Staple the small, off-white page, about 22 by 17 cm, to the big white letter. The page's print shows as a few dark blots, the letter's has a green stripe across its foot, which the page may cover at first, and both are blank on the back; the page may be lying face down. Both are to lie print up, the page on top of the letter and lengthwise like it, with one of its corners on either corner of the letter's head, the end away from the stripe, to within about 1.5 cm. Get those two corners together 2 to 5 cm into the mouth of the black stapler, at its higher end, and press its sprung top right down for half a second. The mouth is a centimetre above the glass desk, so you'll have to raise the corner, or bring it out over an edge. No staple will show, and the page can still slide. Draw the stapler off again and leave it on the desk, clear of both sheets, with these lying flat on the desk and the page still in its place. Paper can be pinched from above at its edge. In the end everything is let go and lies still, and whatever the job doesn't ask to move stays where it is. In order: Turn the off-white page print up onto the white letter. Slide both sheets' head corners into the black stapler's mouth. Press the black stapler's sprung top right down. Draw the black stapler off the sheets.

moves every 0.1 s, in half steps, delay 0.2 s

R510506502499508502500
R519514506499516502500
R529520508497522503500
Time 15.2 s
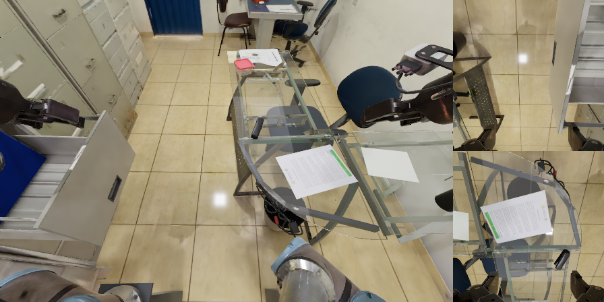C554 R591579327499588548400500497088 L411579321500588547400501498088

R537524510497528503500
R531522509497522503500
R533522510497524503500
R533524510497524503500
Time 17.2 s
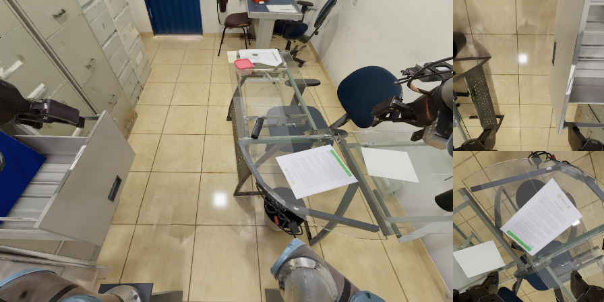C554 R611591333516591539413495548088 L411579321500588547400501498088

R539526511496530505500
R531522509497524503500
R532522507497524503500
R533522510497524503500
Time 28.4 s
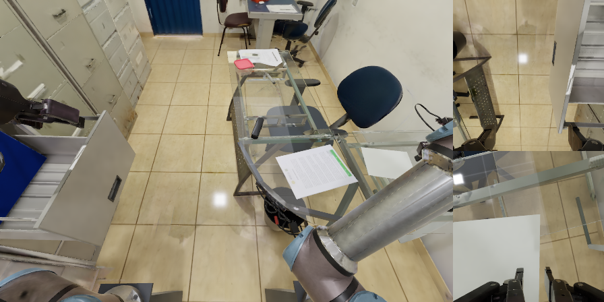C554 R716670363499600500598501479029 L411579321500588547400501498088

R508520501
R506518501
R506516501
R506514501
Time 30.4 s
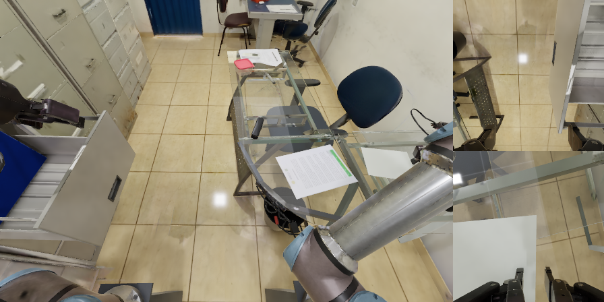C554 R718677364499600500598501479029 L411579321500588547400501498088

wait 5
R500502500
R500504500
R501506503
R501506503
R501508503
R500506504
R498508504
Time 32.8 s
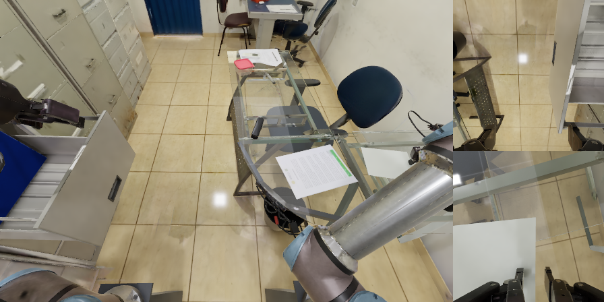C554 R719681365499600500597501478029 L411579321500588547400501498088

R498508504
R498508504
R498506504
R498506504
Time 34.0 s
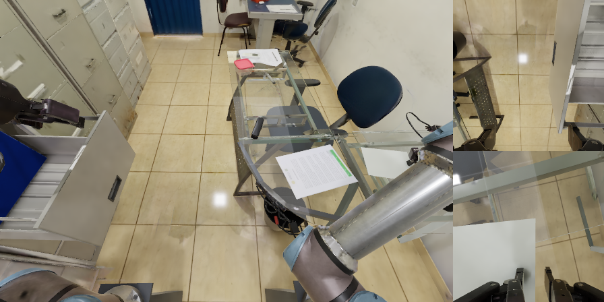C554 R719683365500600500597500478029 L411579321500588547400501498088

R496510500
R500500500
hold
R500498500
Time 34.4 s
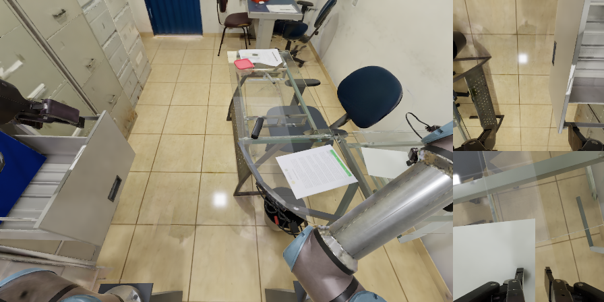C554 R719684365500600500597500478029 L411579321500588547400501498088

R498496499
R498494499
R498496499
R498496499500500500471
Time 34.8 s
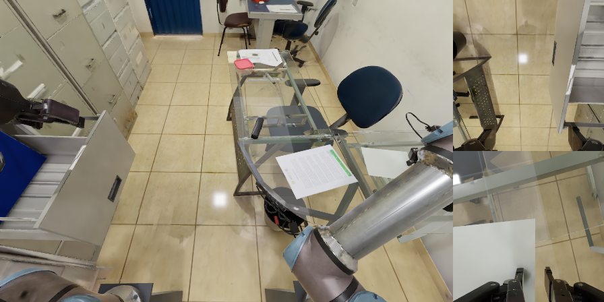C554 R719683365500600500597500478029 L411579321500588547400501498088

R498496499500500500471
R498496499500500500471
R498496499
R498498499500500500484
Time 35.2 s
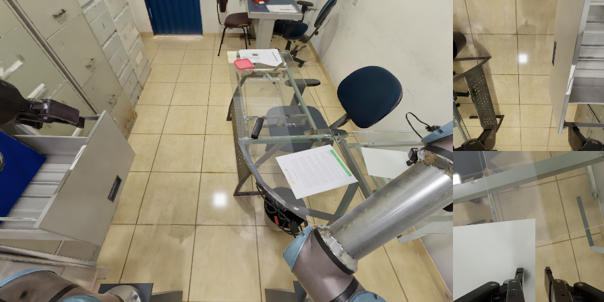C554 R719683365500600500597501478016 L411579321500588547400501498088

R498498499500500500492
R498498499500500500492
R500498500500500500492
hold
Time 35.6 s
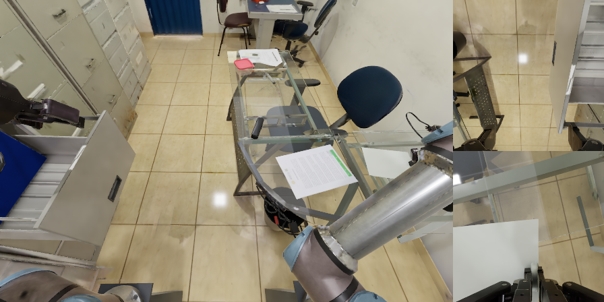C554 R719683365499600500597501478009 L411579321500588547400501498088

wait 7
R488454501
R476408505
R462364507
R449334512
R457366509
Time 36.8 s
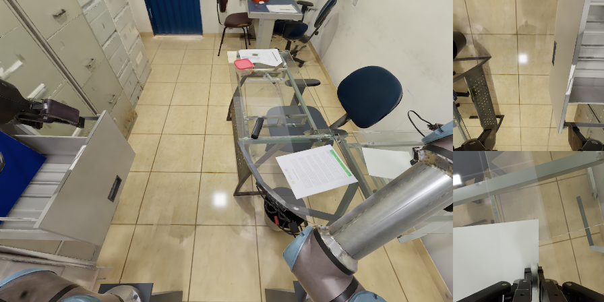C554 R718677365499600500597501478009 L411579321500588547400501498088

R444364513
R433362514
R415354519
R401344522
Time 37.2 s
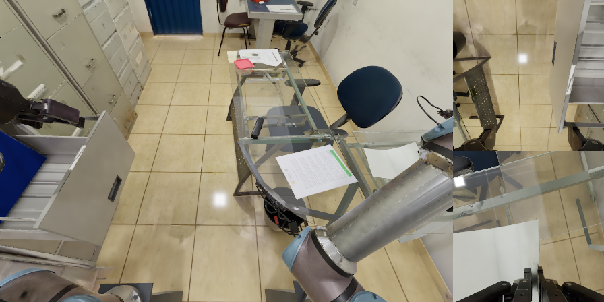C554 R712659367499600500597501478009 L411579321500588547400501498088

R420380517
R410382520
R401382522
R380384524501496498492
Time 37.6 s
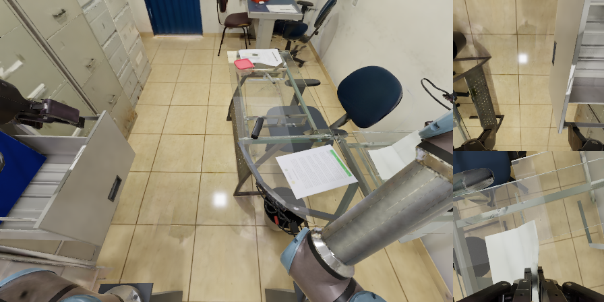C554 R700641369499600500597501478009 L411579321500588547400501498088

R363384527501494498492
R389414519501494498492
R407444512500492500492
R430468506500490500492
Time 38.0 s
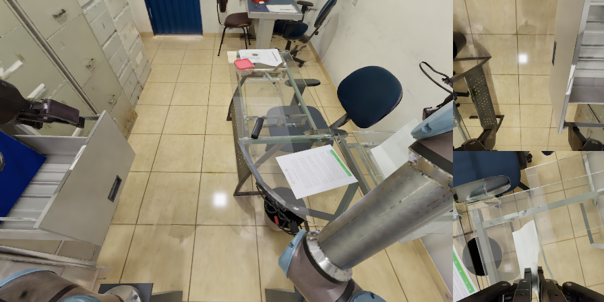C554 R686628372500600501598500479009 L411579321500588547400501498088

R440482502500488500492
R445490502500486500492
R447494501500486500492
R447494501500484500492
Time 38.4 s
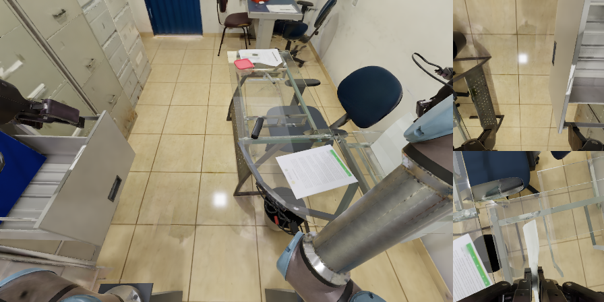C554 R679625373500600501599500483009 L411579321500588547400501498088

R447496501500484500492
R454496501500486500492
R454498501500486500492
R454500499500486500492
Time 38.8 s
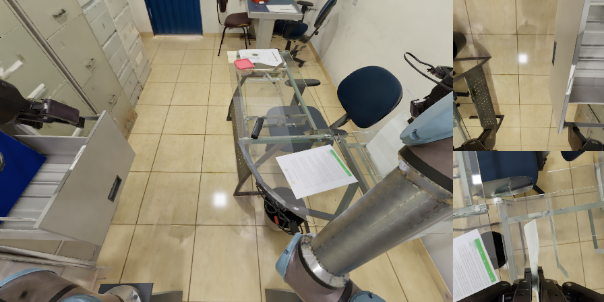C554 R673624373500600501599500489009 L411579321500588547400501498088

R452500501500484500492
R450502500500482500492
R448502499500482500492
R448502499500482500492
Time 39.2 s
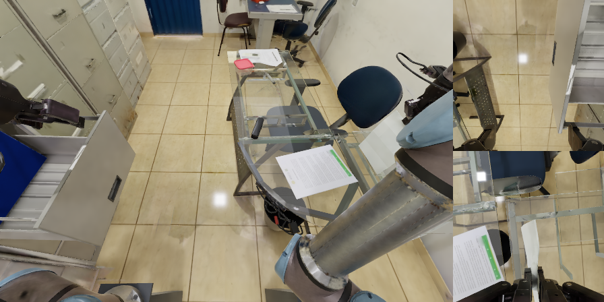C554 R668624373500600501600500495009 L411579321500588547400501498088

R448502499500482500492
R451502498500484500492
R451502498500482500492
R451502498500482500492
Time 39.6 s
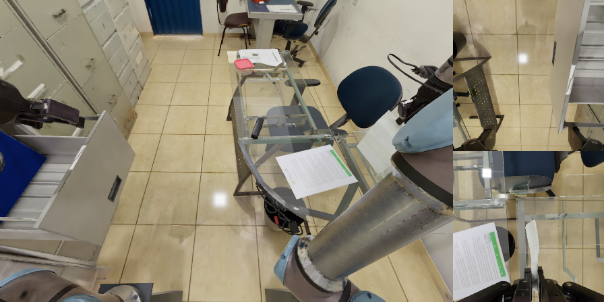C554 R661624373500600501600500503009 L411579321500588547400501498088

R448502499500482500492
R448502499500482500492
R448502499498482499492
R448502499498482499492
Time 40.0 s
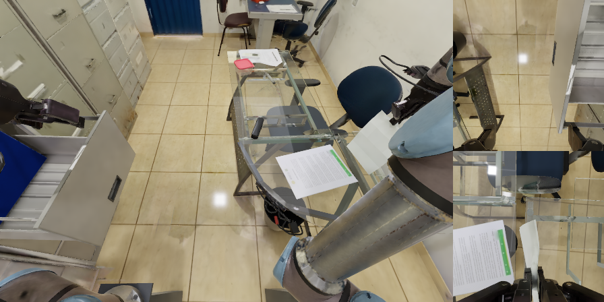C554 R656624373500600501600500510009 L411579321500588547400501498088

R448502499500482500492
R451502498500484500492
R451506496500486500492
R451510496500486500492
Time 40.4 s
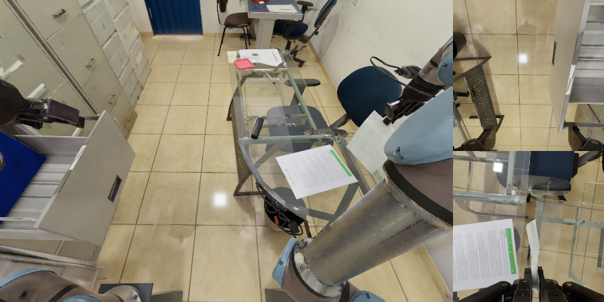C554 R650624373501600500599499517009 L411579321500588547400501498088

R451512496500488500492
R450514493500488500492
R450514493500488500492
R450516493500488500492
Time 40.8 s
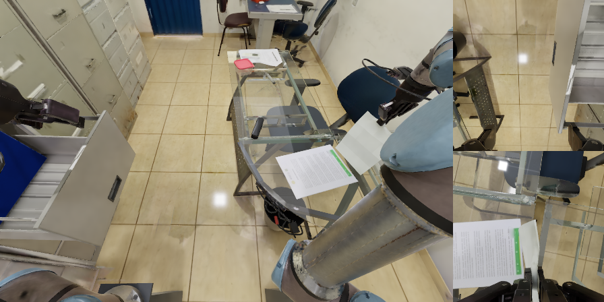C554 R645625372501600500597499522009 L411579321500588547400501498088

R450516493500490500492
R457514494500490500492
R459518493500494500492
R460522491
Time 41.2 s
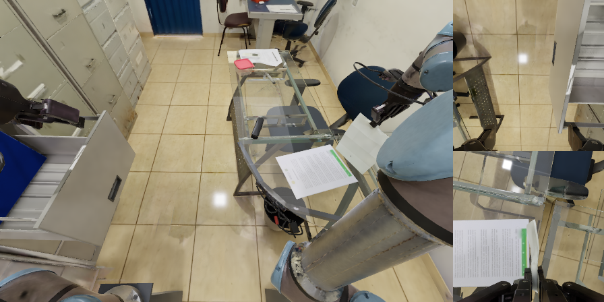C554 R639626372501600500596499527009 L411579321500588547400501498088

R461526489
R461530489
R461532489
R461532489
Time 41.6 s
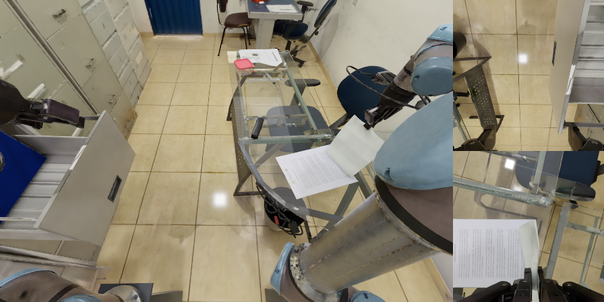C554 R634629370501600500596499528009 L411579321500588547400501498088

R461534489
R462534487
R469526491
R469526491
